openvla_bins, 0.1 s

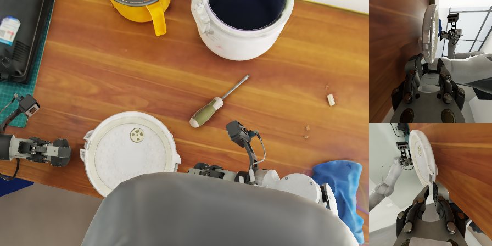R 17 110 960, -84 -13 52, 48 28 83, 9. L -263 66 979, 98 11 19, 21 -16 -97, 33. Camera 1048, 0 -18 -98

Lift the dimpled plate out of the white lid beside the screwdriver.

128 128 130 128 128 128 17 131 128 132 128 128 128 67
